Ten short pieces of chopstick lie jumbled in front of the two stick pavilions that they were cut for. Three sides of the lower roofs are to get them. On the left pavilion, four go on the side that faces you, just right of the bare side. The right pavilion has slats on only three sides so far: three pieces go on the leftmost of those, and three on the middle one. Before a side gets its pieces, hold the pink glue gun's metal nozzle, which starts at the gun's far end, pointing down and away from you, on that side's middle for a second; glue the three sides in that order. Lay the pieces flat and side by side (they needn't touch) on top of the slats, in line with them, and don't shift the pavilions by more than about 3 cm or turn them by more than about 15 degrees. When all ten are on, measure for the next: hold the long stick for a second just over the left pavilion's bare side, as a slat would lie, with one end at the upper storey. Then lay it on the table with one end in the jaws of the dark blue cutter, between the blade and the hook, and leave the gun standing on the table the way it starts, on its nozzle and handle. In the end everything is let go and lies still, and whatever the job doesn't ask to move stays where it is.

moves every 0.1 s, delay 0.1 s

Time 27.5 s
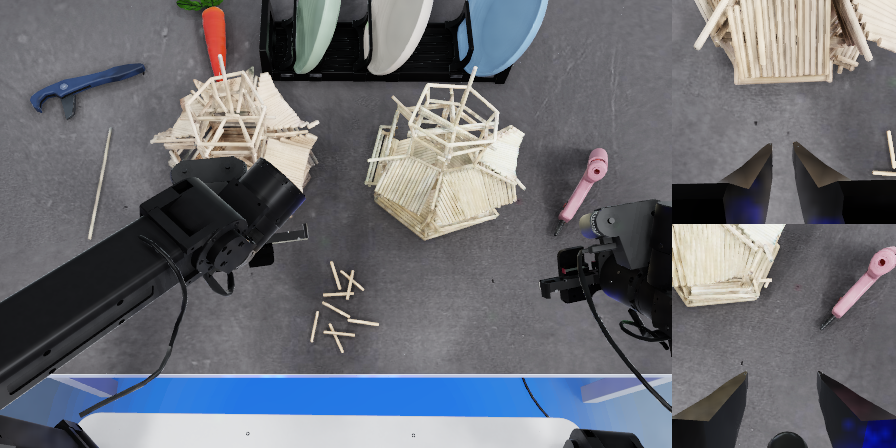C566 R573669318487582556598501521043 L470681321493594534599502514014

L541533460491508499500
L541533460491508499500
L534528466493506499500
L529524472494505499500
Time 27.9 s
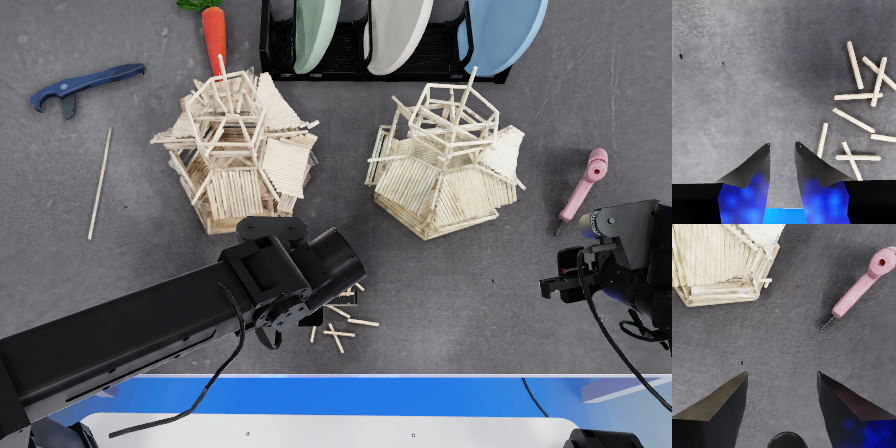C566 R573669318487582556598501521043 L486693306498597524600502501016

L515514485497502500500
L505505495
hold
hold
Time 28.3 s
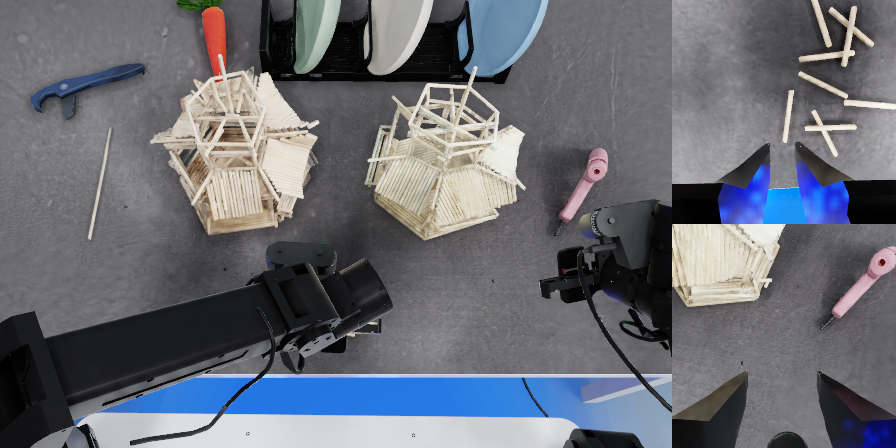C566 R573669318487582556598501521043 L492697300500598520600501497016

L497501500
L497501500
L498501500
L498501500
L498501500
